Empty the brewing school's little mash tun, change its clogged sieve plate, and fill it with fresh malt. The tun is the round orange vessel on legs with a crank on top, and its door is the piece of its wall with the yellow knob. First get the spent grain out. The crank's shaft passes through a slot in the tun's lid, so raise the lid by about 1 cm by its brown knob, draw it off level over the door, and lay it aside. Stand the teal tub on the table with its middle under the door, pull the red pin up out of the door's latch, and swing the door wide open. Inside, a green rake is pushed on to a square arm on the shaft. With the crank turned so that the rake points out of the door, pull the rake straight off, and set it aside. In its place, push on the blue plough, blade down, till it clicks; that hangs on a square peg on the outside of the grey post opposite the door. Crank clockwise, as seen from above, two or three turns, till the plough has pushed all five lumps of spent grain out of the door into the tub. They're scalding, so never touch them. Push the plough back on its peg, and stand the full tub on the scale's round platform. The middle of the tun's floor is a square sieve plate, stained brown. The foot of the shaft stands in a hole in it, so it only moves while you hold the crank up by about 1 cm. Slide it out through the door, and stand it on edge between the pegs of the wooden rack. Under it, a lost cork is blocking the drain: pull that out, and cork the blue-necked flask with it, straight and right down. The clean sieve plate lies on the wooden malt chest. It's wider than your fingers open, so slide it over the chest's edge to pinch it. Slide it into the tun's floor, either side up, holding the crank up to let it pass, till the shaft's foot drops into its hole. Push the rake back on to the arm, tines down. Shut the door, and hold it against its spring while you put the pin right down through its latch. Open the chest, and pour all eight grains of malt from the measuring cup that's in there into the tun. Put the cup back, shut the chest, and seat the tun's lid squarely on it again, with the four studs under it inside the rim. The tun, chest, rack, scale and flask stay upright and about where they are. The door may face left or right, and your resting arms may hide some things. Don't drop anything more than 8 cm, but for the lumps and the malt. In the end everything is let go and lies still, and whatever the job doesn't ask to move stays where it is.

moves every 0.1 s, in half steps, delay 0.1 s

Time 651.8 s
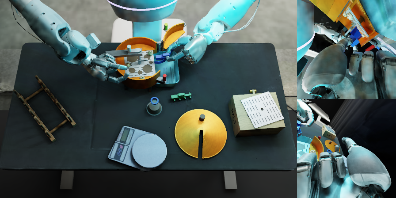C565 R477751395599489505488402518026e374703458 L517774423405531490510499401009e610711480

R503492528442460507505 L470512501
R503492528442460507500 L464506495e488530498
R503490530442458507500 L466506495e488530502
R501492530444458507500 L484506500
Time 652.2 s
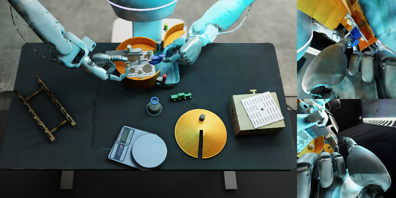C565 R477751402592505539482419555030e375702457 L510776423405530490511500401009e608716479

R501492528444458507500
R501490528444456507500
R501490530446454507500
R501490530446454509500 Le500508514
